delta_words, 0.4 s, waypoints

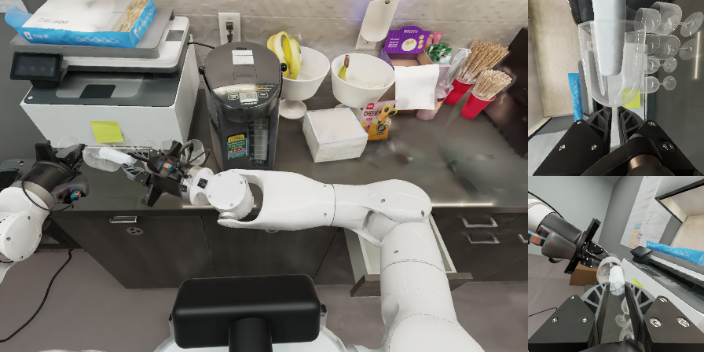R -284 504 428, -92 7 39, 35 -33 88, 14. L -401 509 457, 6 27 96, -3 96 -26, 7. Camera 756, 3 79 62, 100 -4 0

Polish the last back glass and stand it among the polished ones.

R down 4 near 1 tipaway 4 ccw 1 tipright 2 close 14 L right 0 tipaway 0 close 7
